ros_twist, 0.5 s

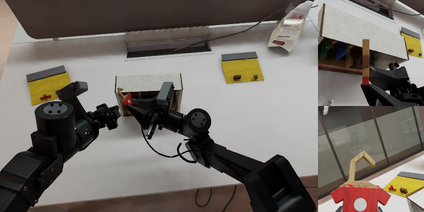R 483 58 201, 40 90 19, 88 -32 -35, 27. L 443 111 246, 73 -45 -51, -8 -81 58, 32. Camera 155 7 756, 50 -3 -87, -8 -100 0

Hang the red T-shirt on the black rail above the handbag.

right_twist: {linear: {x: -0.001, y: 0.001, z: 0.001}, angular: {x: 0.00, y: 0.01, z: 0.00}}
right_gripper: {position: 0.000}
left_twist: {linear: {x: 0.053, y: -0.044, z: -0.032}, angular: {x: -0.03, y: -0.02, z: -0.02}}
left_gripper: {position: 0.023}
